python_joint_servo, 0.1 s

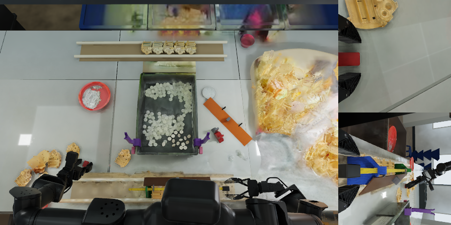R joints 0 -58 65 -56 -44 -71 60, 130 -240 94, -1 97 -26, 100 1 -1, 53. L joints -53 85 -120 -85 77 -12 -6, 276 531 15, 48 -13 -87, -29 -96 -1, 54. Camera 74 59 1389, 35 0 -94, 0 -100 0
right.servo_j([0.005, -1.009, 1.127, -0.983, -0.759, -1.238, 1.045])
right.gripper.move(0.053)
left.servo_j([-0.926, 1.485, -2.088, -1.476, 1.350, -0.215, -0.096])
left.gripper.move(0.054)

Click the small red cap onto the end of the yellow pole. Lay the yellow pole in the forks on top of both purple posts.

right.gripper.move(0.054)
left.servo_j([-0.924, 1.486, -2.092, -1.476, 1.350, -0.218, -0.097])
